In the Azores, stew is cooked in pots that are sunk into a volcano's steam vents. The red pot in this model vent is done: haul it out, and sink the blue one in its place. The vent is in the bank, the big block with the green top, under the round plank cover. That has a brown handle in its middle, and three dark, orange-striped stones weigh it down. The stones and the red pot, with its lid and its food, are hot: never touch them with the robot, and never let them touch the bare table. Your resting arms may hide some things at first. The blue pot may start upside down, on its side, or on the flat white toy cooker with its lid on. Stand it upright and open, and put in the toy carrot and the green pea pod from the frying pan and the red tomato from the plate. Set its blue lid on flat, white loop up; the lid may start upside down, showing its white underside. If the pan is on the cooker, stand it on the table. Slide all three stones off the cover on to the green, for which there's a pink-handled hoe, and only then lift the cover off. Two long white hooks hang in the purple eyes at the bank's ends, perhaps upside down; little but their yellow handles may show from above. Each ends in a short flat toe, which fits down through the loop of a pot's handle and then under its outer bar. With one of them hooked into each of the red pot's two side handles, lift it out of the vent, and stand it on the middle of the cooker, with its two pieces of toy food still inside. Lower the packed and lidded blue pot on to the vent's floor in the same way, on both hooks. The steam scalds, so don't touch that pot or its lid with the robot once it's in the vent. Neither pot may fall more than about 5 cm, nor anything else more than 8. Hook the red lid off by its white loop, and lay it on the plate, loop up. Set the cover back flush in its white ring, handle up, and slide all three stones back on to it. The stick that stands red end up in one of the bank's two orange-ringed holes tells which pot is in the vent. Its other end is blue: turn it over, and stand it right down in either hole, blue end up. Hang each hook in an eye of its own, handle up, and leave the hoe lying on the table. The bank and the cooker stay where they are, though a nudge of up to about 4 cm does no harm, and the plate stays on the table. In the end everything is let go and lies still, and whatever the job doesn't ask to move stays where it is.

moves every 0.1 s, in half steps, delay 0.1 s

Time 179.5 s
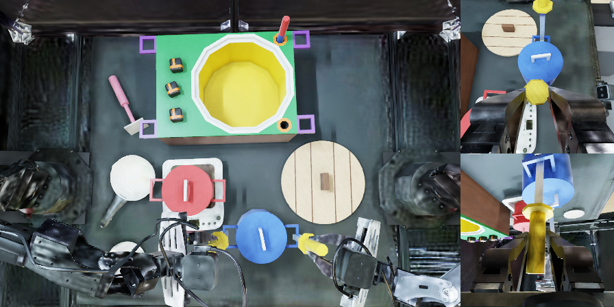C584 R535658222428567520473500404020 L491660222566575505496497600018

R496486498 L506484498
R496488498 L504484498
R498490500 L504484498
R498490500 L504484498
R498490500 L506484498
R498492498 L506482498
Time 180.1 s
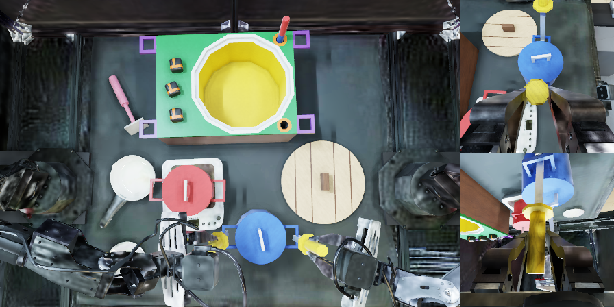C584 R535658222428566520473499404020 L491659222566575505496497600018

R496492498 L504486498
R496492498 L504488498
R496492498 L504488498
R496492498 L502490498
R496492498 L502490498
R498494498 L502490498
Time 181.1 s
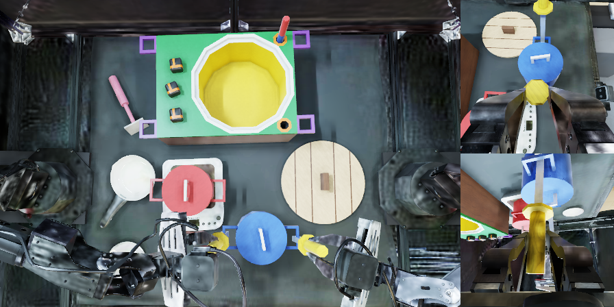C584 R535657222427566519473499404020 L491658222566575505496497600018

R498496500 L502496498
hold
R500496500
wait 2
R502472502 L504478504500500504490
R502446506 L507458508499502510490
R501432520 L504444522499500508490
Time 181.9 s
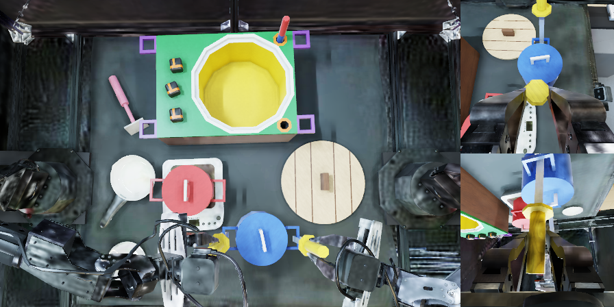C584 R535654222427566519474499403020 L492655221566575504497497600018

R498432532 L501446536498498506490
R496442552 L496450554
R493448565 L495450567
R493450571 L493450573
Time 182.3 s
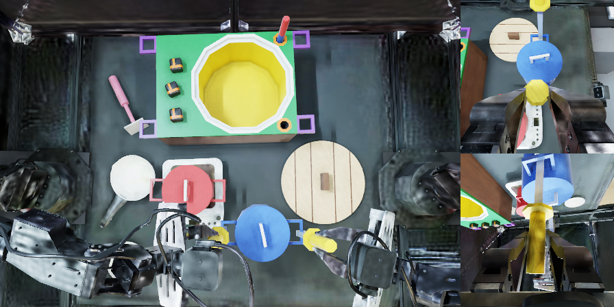C584 R535643228427566519475499403020 L492645227564577504498496600018

R491452571 L493452575
R491454571 L491454573
R491456573 L491456575498496500490
R489460575 L490460577
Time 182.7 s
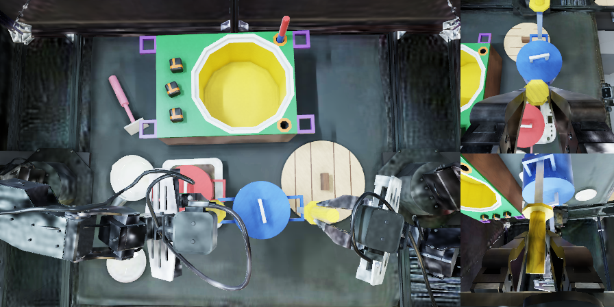C584 R534634241427566520474500403020 L491637240564577504498496600018

R490462577 L490464581
R490468581 L490470583
R490472581 L490474585
R488478585494502500490 L490480589
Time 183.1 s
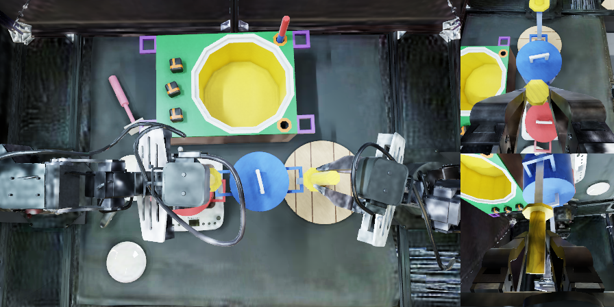C584 R533629253427566520474501403020 L489631252564577505497496600018

R486486587494502500490 L491486591498496500490
R484494589494502500490 L491494591
R485496591494502500490 L493500591
R484498589492500503490 L493504593
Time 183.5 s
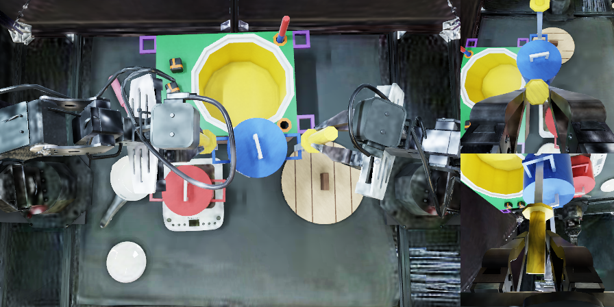C584 R531625271428566520475502403020 L487626270564576506497495600018

R485498591492500503490 L495510595494496502490
R487498591492502503490 L495510595494496502490
R485498591492502503490 L495510595494498502490
R485498591494500502490 L495510595494498502490
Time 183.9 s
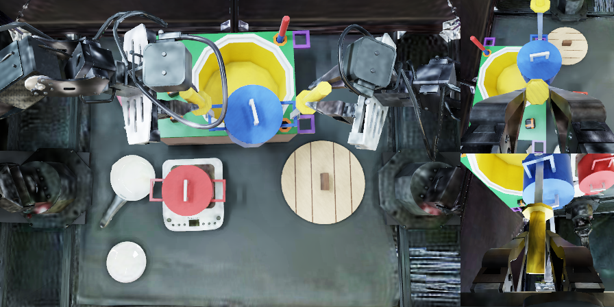C584 R529625288428567520475502403020 L485626286564576507496495600018

R487496591494500502490 L495508595494498502490
R486498589494500502490 L495510591
R486500585494500502490 L494510589
R491512563494502504490 L497524566496498500490
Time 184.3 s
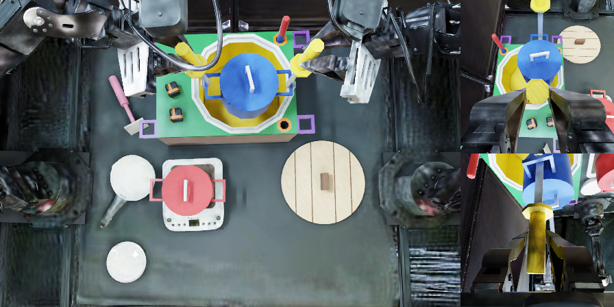C584 R527625304428567519476501403020 L483625302564577507495495600018

R493522543494502504490 L499536546
R495516518 L503530520
R494510504 L505526508492498501490
R496508498 L506522500492500501490
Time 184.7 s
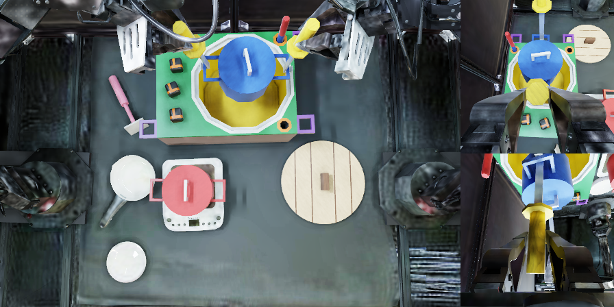C584 R527627311428567519475501403020 L482627309564576508495494600018

R496508498 L506520500492500503490
R496506498 L504520502494500502490
R496506498 L504518500494500502490
R498506498 L504516500
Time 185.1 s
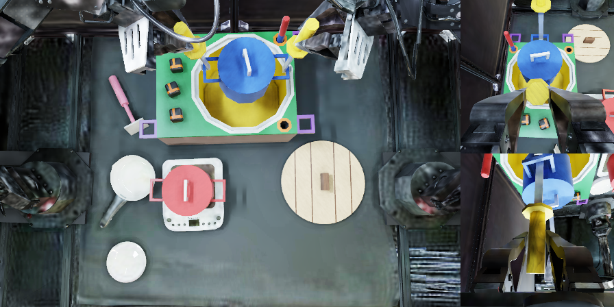C584 R526627311428567519475501403020 L482628309564577507495495600018

R498506498 L504516500
R498506498 L504516500
R498506498 L504516502
R498506498 L502514500
R498502498 L500508500
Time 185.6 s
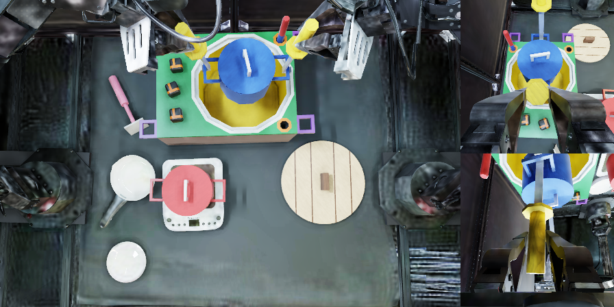C584 R526627311428567518475500403020 L482628310564577507495495600018

L500508498
L500508498
L500508500
L502506500
L500506498
L502506500
L502506500
L500508500
L500506498
L500506498
L502506500
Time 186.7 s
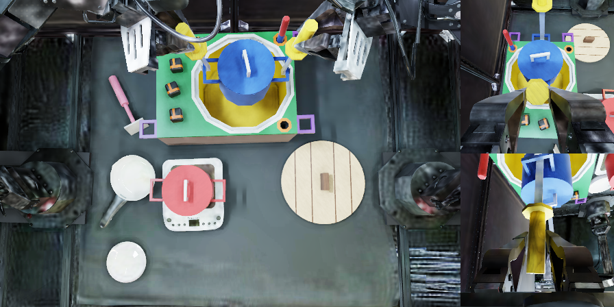C584 R526628311427566518475499403020 L482629310563577506495496600018

L502506500
L500506498
R498526500 L500532498496498506490
R496552502502500502490 L500556498497498512490
R496570500 L502574500497500510490
R500572498 L504580496496500506490
R502568496 L504582496
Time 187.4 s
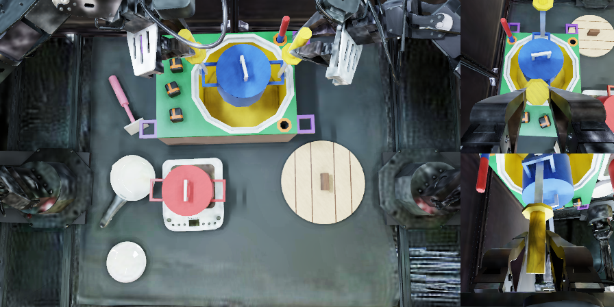C584 R525637312427566518475499403020 L482637310560580507494496600018

R502566494 L504580494
R502568494 L503576492
R502570496 L501574492
R500570496 L501572492
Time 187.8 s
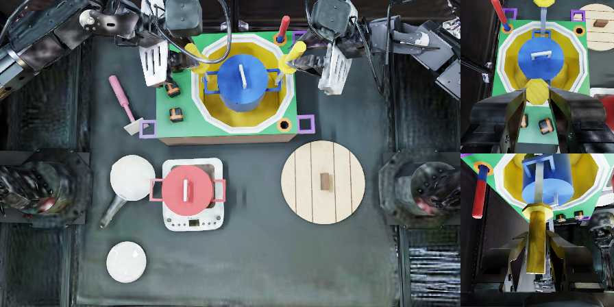C584 R526649312427566519475499403020 L482651311559581506494497600018

R500574496 L501572492
R500560496 L501560492
R500546496 L501550492
R498536494 L501544492
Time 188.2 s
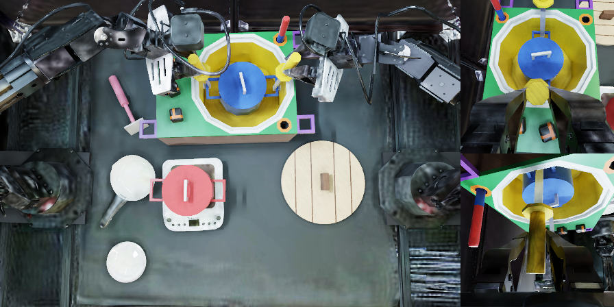C584 R526660312427565519475500403020 L482661311559580507494496600018

R498532494 L504538494
R496530494 L503536492
R496530494 L503534492
R496524494 L505526492
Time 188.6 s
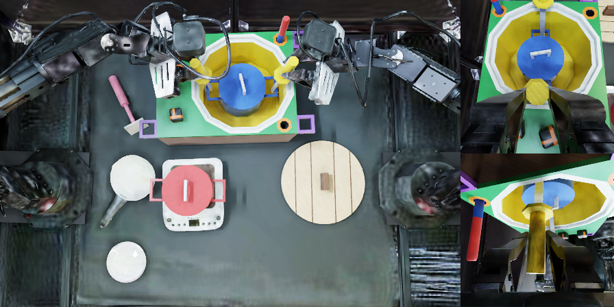C584 R526665312426565519474499403020 L482666311559580507494496600018

R495516492 L505522492
R495510492 L505516490
R495508490 L503514488
R497506490 L503512490
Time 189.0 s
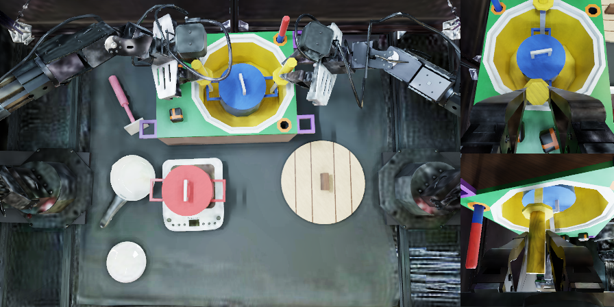C584 R525667312427565519474499403020 L483668311559580507493496600018

R497504490 L503510490
R497504492 L501506492
R497504492 L502506494
R497504492 L502506494
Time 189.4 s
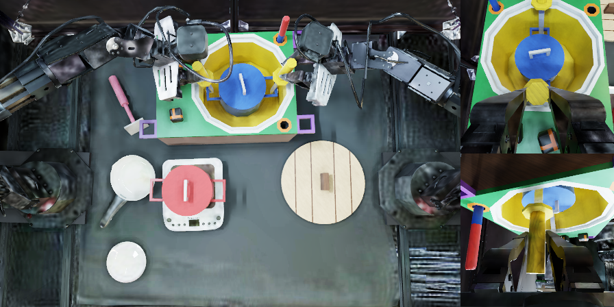C584 R525667312427565519474499403020 L483668310559580506494497600018

R497504492 L502506494
R497504492 L502506494
R497504492 L500506494
R500502494 L500506494
R500500496 L500504496
L502502496
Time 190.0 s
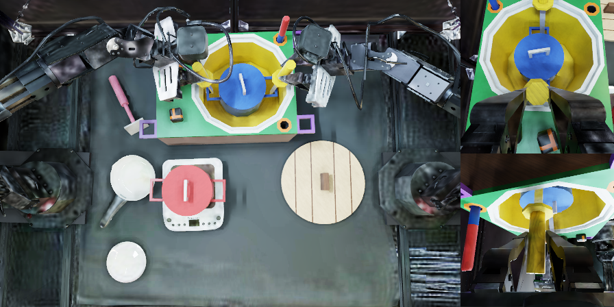C584 R525667311427565518475499403020 L483669310559580506494497600018

L502502496
L500504496
L500504496
L502502496
L502502496
L502502496
L500504496
L500504496
hold
hold
hold
L500502496
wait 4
R496500500 L514498503
R494500502 L527498506
R494498502 L535494508
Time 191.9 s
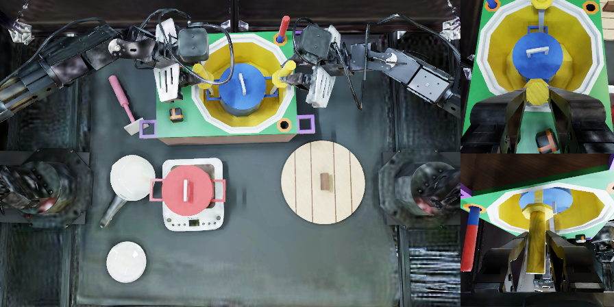C584 R525667311427566518476499403020 L484670310559581505495498600018

R494498502 L534490506
R494498504 L522488504
R494498504 L512488505
R494498504 L508480505
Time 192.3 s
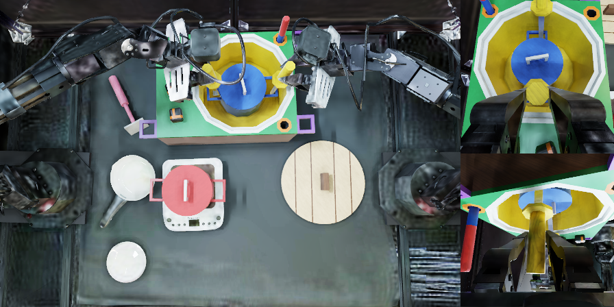C584 R525668311427566518476499403020 L488670310558581505495498600018

R494496504 L506474506
R494496504 L504466504
R496498502 L504462504
R496498502 L502458504
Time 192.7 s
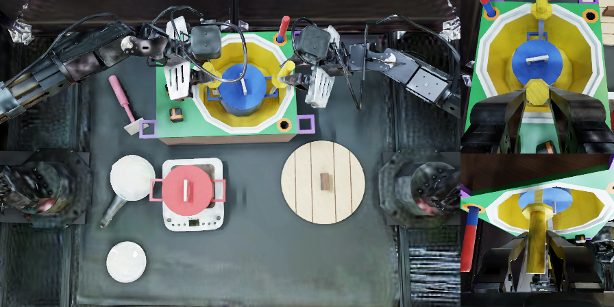C584 R525668311427566518476499403020 L488668310558581504495498600018

R496498502 L500452504
R486498503 L498446504504498496490
R478498504 L494440506504498494490
R472498500 L490436507504498494490
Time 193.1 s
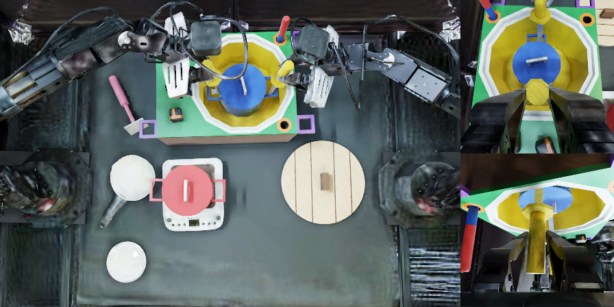C584 R524668311427566518475499403020 L488665310557582504495499600018

R472498502 L484432507504498496490
R480498501 L487446509504498496490
R490496503 L491458513504496494490
R494486502 L495472512504496496490
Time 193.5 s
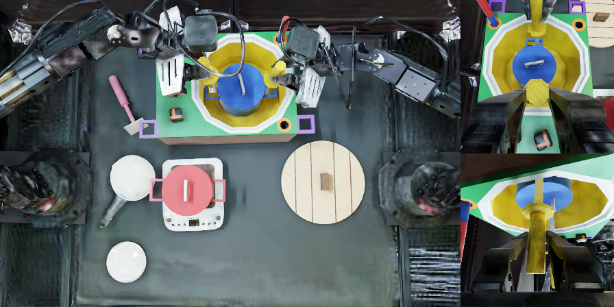C584 R520668311427566518476499403020 L486659309557582503497499600018

R496482502 L497474512504496496490
R496476500 L497474512504496496490
R498468500 L497474512504496496490
R500462500 L497476510504496496490
